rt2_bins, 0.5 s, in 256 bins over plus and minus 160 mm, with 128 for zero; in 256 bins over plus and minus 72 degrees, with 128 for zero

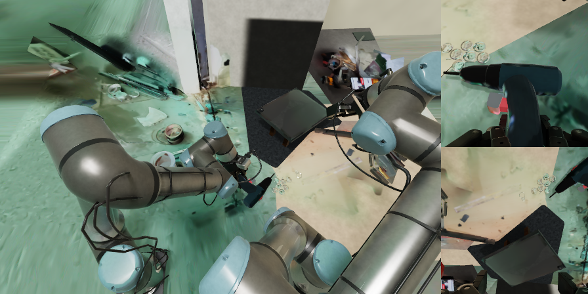R 369 -367 433, 48 -1 -88, 1 100 -1, 87. L 342 -77 57, -22 -35 -91, -79 61 -4, 42. Camera -103 12 963, 57 0 -82, -2 -100 -1

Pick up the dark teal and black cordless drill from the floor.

0 128 128 128 128 128 128 1 126 127 145 142 127 142 251
